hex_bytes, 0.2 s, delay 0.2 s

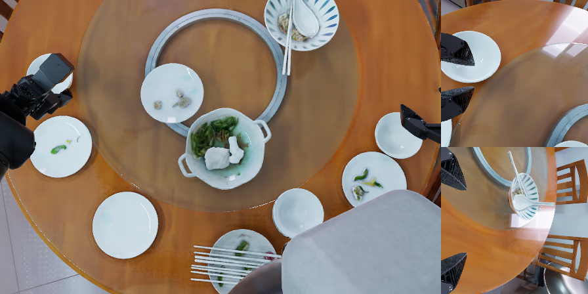R 431 787 272, -32 58 75, 92 0 39, 92. L -401 898 337, 0 85 52, 66 39 -64, 32. Camera 1002, 0 98 20, 100 0 0

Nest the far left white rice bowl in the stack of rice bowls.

8008008008008008000007D582A858800800800AB3
